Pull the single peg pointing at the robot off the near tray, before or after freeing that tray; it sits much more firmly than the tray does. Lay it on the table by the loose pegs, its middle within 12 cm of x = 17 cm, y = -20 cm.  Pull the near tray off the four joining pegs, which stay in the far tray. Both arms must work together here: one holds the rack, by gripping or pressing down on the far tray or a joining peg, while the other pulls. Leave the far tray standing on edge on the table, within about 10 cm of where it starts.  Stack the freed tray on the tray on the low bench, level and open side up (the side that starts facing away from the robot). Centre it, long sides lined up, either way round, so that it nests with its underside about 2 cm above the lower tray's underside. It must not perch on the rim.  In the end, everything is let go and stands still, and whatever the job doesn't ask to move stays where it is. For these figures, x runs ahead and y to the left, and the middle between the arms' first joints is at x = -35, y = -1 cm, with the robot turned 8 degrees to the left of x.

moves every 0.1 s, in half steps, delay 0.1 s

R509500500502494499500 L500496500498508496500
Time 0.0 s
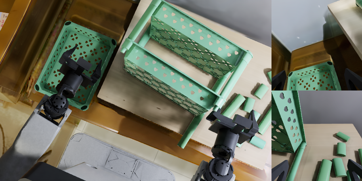C581 R573736282540533586591501458089e504748142 L460757328538537584582529450089e382743189

R519500498503488501500 L498490505499516494500
R526500509506476499500 L499482507500532491500
R528502519509466500500 L498478512500542489500
R523502529511460500500 L503476512499546487500
R524500531510460498500 L507476510499546487500
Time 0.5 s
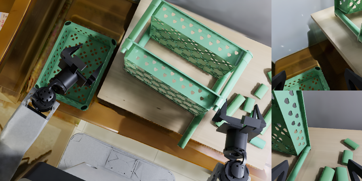C581 R576736285521527594597505476089e516748141 L463754326563535569568518429089e372741196

R518500531511458500500 L514470511499546487500
R518500531511458500500 L515468515499546487500
R518500531511458500500 L520468515498546486500
R518498531511458500500 L520466515500544485500
R513496529511460500500 L523464514500544485500
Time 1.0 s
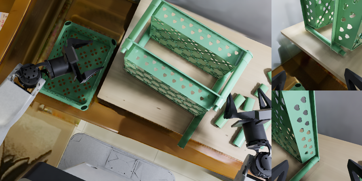C581 R579735293484517597599507515089e540747144 L468748325591526533533506406089e361738215

R513496529511460500500 L527466512498546486500
R506496528511458500500 L533464512498546486500
R510496528511458500500 L533460516500544485500
R509492526511460500500 L534456514499544483500
R509492525511462500500 L532460512499540483500
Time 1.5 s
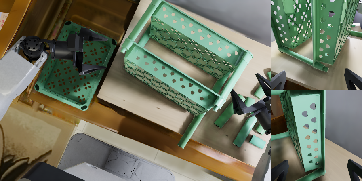C581 R578735300448507585586505551089e560744155 L476741323599512491491499400089e362738237

R509492516506480499500 L522470516500526489500
R510494513506484499500 L521472517500522491500
R500498511507478501500 L522472506500528489500
R503502512504480500500 L521478508500522491500
R509490511504488500500 L515474515501512493500
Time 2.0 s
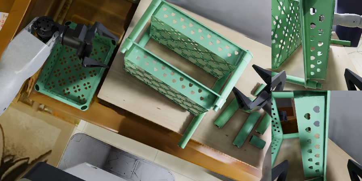C581 R577734304431501572572502569089e568742166 L482736322593502463463497407089e369739252

R508494503503494501500 L508482509502506495500
R506500499 L503492507
R502504495 L501500506
R500504496 L501498506
R500504496 L501498506
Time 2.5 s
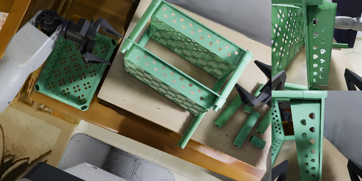C581 R579732305428500570570500572089e571741170 L484733323591500459459499409089e372739257

R500504496 L500498504
R501502497
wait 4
R485500505500492500500 L510498493500506500500
R469502509500484500500 L521498484500512500500
R455500522499480498494 L534494477500516500500
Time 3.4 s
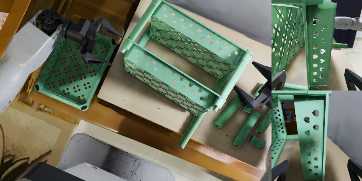C581 R576734305425500566566501575089e571741171 L484734323590500457457499410089e373739257

R454490529502478499494 L541494474500518500500
R461488530502484499487 L542494475500518500491
R467492530502492499491 L541494478500516500491e519494533
R471496523502498499487 L533494481500508500487e506492524
R476500519500500500492 L525496487502502499493
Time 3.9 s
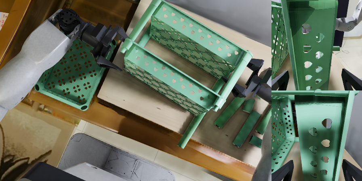C581 R567733310417500555555500583072e572741179 L495733315583499444444499417078e379740263

R485500511 L515498494503498501489
R494498507 L515500489501500502493
R498498505499502498460 L508500492500500500460
R500496504499502498460 L502500495500500500460
R499496503500500500460 L501500497500500500460e493496505
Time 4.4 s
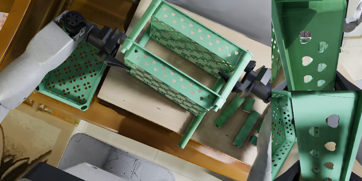C581 R564734311417500555555501583048e571742180 L498733314583500444444500417048e380740264

R498496501500500500460 L502500499500500500460
R496496502500500500460 L502502499498500501460
R498498501500500500460 L502502499498500501460
R498498501
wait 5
L494500492
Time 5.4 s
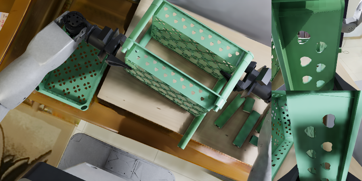C581 R565734311417501556556501583044e571742180 L498733313583499444444500417044e379739264

L488500483
L486498478
L483500475
L481498476
L480498478
L477498471500500500490
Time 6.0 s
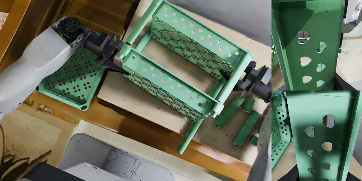C581 R564734312417501556556501583044e571742180 L496733308583499444444499417044e375739260

L474498465500498500490
L467488453500490500490
L464482446500486500490
L470486456500492500490
L475486457500490500490
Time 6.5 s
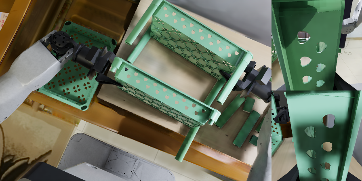C581 R564734312417501556556501583044e571742180 L489731297587500450450499413044e365737250

L483480477501488497490
L478472464500488496490
L479482466499492498490e462482462
L479478461499488498490e457478451
L475474458500484500490
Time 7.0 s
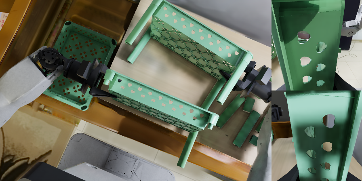C581 R564734312417501556556501583044e571742180 L486728291591500459459498409044e357734240

L478468464501484497490
L483482461499490498490
L489492481
L494494492
L497490503
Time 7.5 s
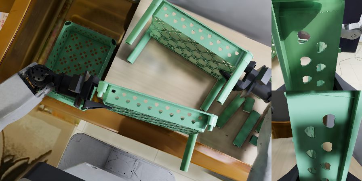C581 R564734312417501556556501583044e571742180 L483725284595500469469497405044e350730229

L497490503
L497490503
L498492501
L500494500
hold
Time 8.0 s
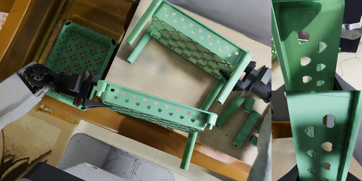C581 R564734312417501556556501583044e571742180 L483724285595500469469498405044e350730229

hold
hold
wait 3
R500498500500500500518
R500500500500500500518
R517500488500502500516
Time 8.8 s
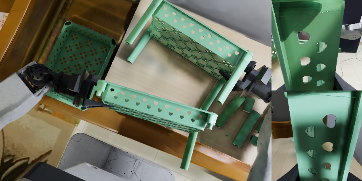C581 R564734312417501555555501583052e571742180 L483723285595500469469498405044e350730229

R534502479
R565504454498512510500
R587512434494518516500
R582524423488526523500
R544524446488518518500
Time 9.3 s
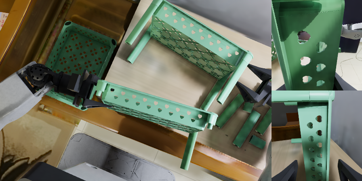C581 R578732303423495564563505577061e571742172 L483723285595500469469498405044e350730229

R537520445490520522500
R525510463492514517500
R517506453490518517500
R499512461489514516500
R500504445489518520500
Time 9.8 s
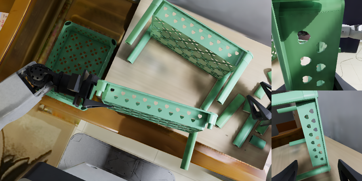C581 R586734292435490575572521566061e565742158 L483723285595500469469498405044e350730229

R500512454488518518500
R473512448486514519500
R470512456485514515500
R458506448483514516500
R467510453484512513500
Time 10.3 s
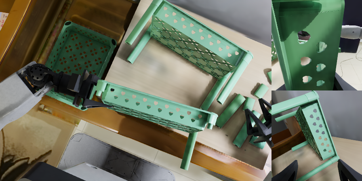C581 R584735281448490585577538551061e553743144 L483723285595500469469499405044e350730229

R451510447482512514500
R458512459483512512500
R441506449481510512500
R458512457481510511500
R443510449479510511500
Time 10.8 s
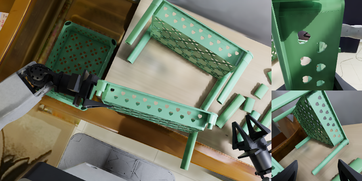C581 R574736270458500591577552536061e537741129 L483723285595500469469499405044e350730229

R455514463481510511500
R433512446475512513500
R419526435463518516500
R399526422458522518500e359442426
R396538425454524520492e352436435
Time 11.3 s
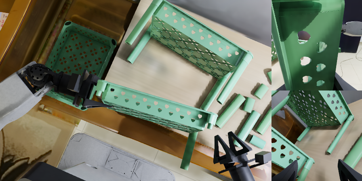C581 R560739258469517593575564513061e518735117 L483723285595500469469499405044e350730229

R394542432454524520492e356434449
R413538459463520516491e388452472
R435536485474516511500
R466526508487508506493
R486516517494504502495e515504500
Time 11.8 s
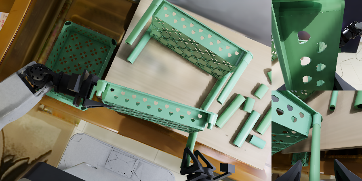C581 R539749249480542588566573481048e493724109 L483723285595500469469499405044e350730229

R498510512498502501460e530504494
R500504504500498500460
R504506498498500501471
R502506499498500501485
R500506500500500500485
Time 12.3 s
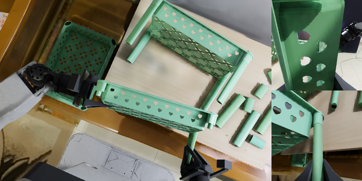C581 R538750251480543588566572479015e495725109 L483723285595500469469499405044e350730230

R500506500500500500485
R502506499
R502506499
R499506498
R500504500
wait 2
R498502490
R496500480
R493500473
R492498471e518462457
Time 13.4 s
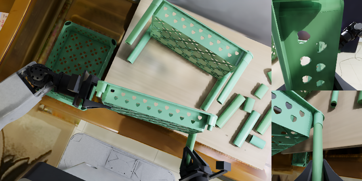C581 R537751249480542588565573480015e495722106 L483723283594500467467498406044e350730230

R492498471e523462457 L501500508
R493498468 L500500511
R491498469 L499500507
R489490479 L499502487
R491488489 L500500491
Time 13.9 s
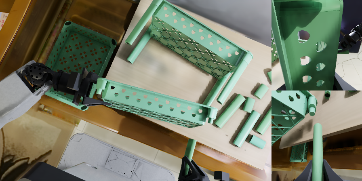C581 R536752242481544587566572478015e496715099 L483723286596500471471499404044e350730230

R495488498 L499500494
R495486504 L500500496
R497488503
R497488503
R497488503
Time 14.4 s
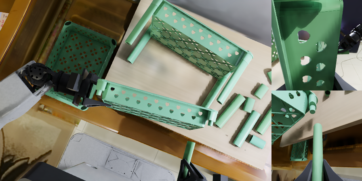C581 R535752241481544588565572477015e492714100 L483723286595500470470499405044e350730230

R499490503
R499494503
hold
hold
hold
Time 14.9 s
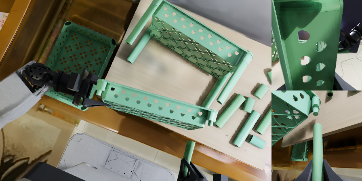C581 R535751241481544588566572478015e492714100 L483723285595500470470499405044e349729229

hold
L478494505504500500490
L457488512509500500490
R508498509499502498490 L419482520516498502490
R517498519498504494490 L401482523520496502490
R513496516 L430492511512498503490
R521494528499504492490e521526517 L432498510510498502490
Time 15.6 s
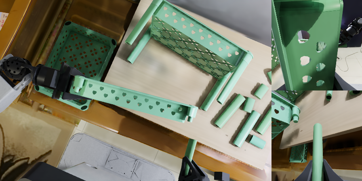C581 R537751243482545588567571477015e493717102 L468718290596503471471510405044e341722227

R515498520497504493490e523518508 L450496506509498500490
R523494534498504490490 L424490522513492501490
R540492548497508484490 L403494522517492504490
R555492566495512478490 L375490534521488504490
R563492569498514475490e546566561 L379498537519482505490e510502424
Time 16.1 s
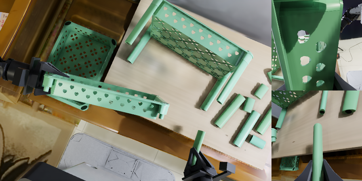C581 R544750251493550586572562470015e496724108 L448714295596509475473524407044e335715218

R565498565498516475490e554556553 L381500536519480505490e528524423
R568514536494518472490 L383500546522474506490
R572526510492522471490 L383498557525468507490
R571526502485524476490 L406508556520464511490e547540453
R570528505478522479490 L426512556519460514490e560556459
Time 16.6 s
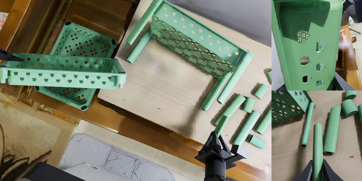C581 R561750260520552583579542455015e503735119 L419714306598519497489541410044e339717204

R562522523481518482490e540538548 L458514555518456512490e570562461
R556522533485514485490e553536547 L481516552514456513490
R537530525490506491490 L508520543513458514490
R529530518493504494490 L522526536512460517490e567544469
R514532507495504498490 L538534527512462517490e579550466
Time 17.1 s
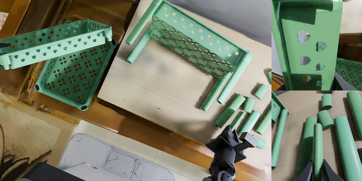C581 R573754266536559572577525441015e510742129 L412720319588533535513554417044e352726194

R509530500e532496488 L549540522513464514490
R504520498497500499514e538492481 L548544516514466513490
R506514498 L547548512513468516490
R507512495497500499511 L545556504515472515490
R505512496 L545562498518474516490e584520446
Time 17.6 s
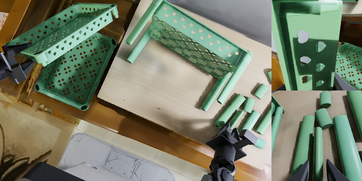C581 R574757267537559571577523441027e515742128 L424733323567540562526566429044e369735185

R503510497498502501504e527494486 L535572491519478518490e582510438
R503510497e533492486 L529580485519482518490
R500496496 L514590477524486520490
R501482493 L504600470525490522490
R495460485504500498500 L493608464524494525490
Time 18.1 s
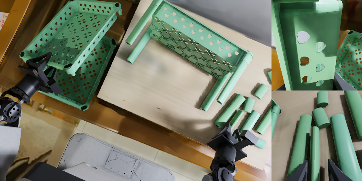C581 R575758266538560570577522440031e519741126 L433751321550535579523583449044e385736171

R490442478507500497500e519478463 L487610460526498524490
R490444467508500494500e523466448 L484608457526500526490
R493452464508500492500 L481610456526502526490
R494466466507500495500 L482600460524504525490
R491476474506500498500 L487588464520504522490
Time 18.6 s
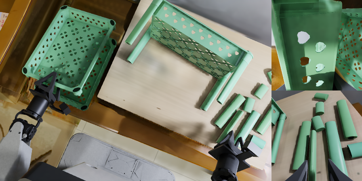C581 R574748259541555573577522440031e520736118 L429777312542524587503596472044e388731162

R494484487 L492562477516502517490
R497488497 L498542486512502512490
R497490503 L498514496507500506490
R497490503
R497490503 L501492506
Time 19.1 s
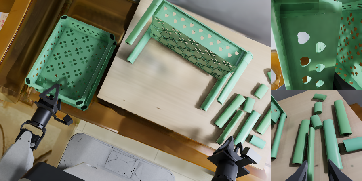C581 R573747256541555573577522440031e518733114 L428790306541521588492598480044e388730161

R497490503 L501494506
R499492503 L500494504
R499494503 L501494502
R500498500
hold
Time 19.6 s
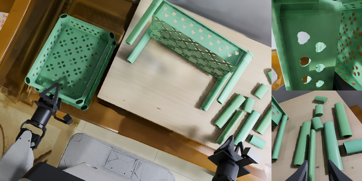C581 R574746256541554574577522440031e519733114 L428789306541520589492598481044e388731162

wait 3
L500508500
L501518497502502499490
L503528497
L503534497
L502534499
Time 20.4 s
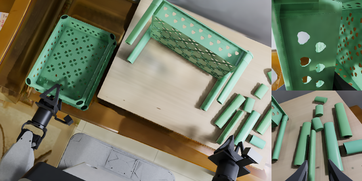C581 R574746256541553574577522440031e519733114 L428793306542519589492598483044e388732163

L503534501
L503532501
L503528501
L501524502
L501520502
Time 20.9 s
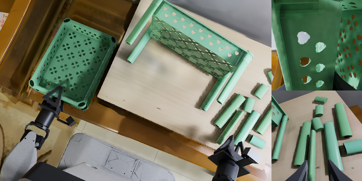C581 R574745256541553574577522440031e519733114 L428800305542519589493598482044e389733165

L501512502
L501504502
hold
hold
L501496502500498500514
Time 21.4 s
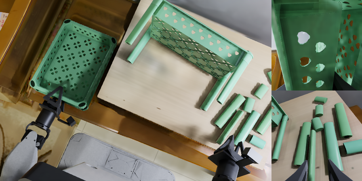C581 R574745256541553574577522440031e519733114 L428802306542519589492598482044e389734166

L499492503498494501508
L499494503496496502507
L502502499493498503500
L501512497485500506500
L500514500480500509500
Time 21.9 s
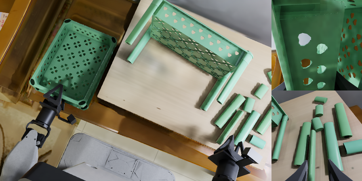C581 R574745256541553574577522440031e519733114 L429801307540522589490597480050e389734166

L500512500474500511500
L502514499471498513500
L499512498471498513500
L498512496472500510500
L496508491479500507500
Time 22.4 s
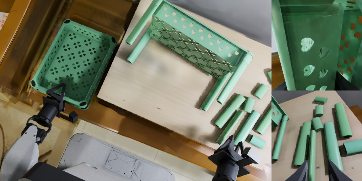C581 R574745256541553574577522440031e519733114 L430804307537547581481589457050e389734166

L493502488485500506500
L489500481491500504500
L487498475
L483500470
L485498470
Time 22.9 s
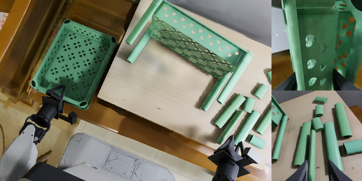C581 R574745256541553574577522440031e519733114 L429803304535554576478584451050e388732164

L485500471
L485504471
L487516475
L489524479
L494536487
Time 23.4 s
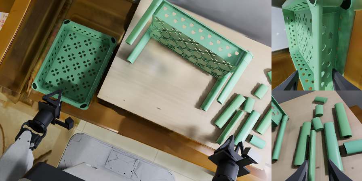C581 R574745256541553574577522440031e519733114 L426802300535553577479585451051e386729161

L495550489e516510506
L496550491e515512509
L501538497
L500530496
L498526496
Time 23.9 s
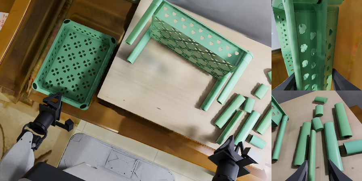C581 R574745256541553574577522440031e519733114 L425810299535554577478584451051e387731162

L499524492
L499522492
L499516492
L500514491
L500512491
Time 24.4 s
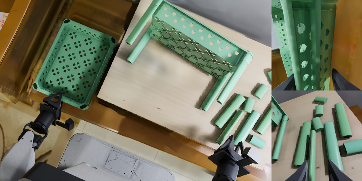C581 R574745256541553574577522440031e519733114 L424812300535553577479585451051e388732163

L499512492
L499510492
L499510492
L499508492
L499506494
L500504496
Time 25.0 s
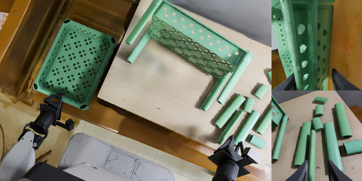C581 R574745256541553574577522440031e519733114 L424813299535554577478584451051e388732163

L501504497
hold
hold
L498486494
L496470491
L490456476
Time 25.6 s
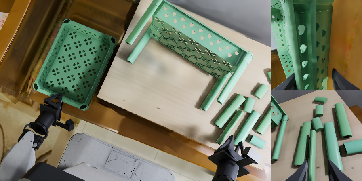C581 R574745256541553574577522440031e519733114 L424812298534555576478584450051e388731162

L482452464
L479464461
L479476466
L490486482
L496492495
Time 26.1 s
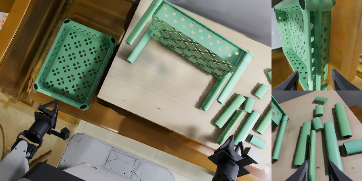C581 R574745256541553574577522440031e519733114 L422805290535556575477583449051e385724155

L498492505
L499490507
L499492507
L499490507
L500494504
L501496502
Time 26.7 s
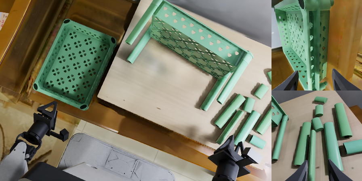C581 R574745256541553574577522440031e519733114 L421805289535556575478583449051e385723154

hold
hold
hold
hold
hold
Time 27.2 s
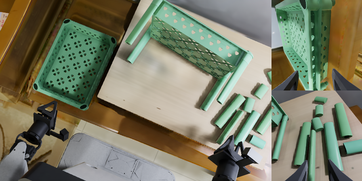C581 R574745256541553574577522440031e519733114 L421804290535555576478583449051e385723154

hold
hold
hold
hold
hold
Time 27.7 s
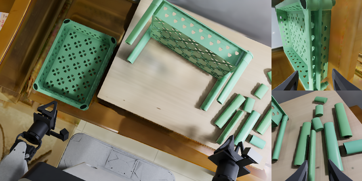C581 R574745256541553574577522440031e519733114 L421804290535555576478583449051e385723154

hold
hold
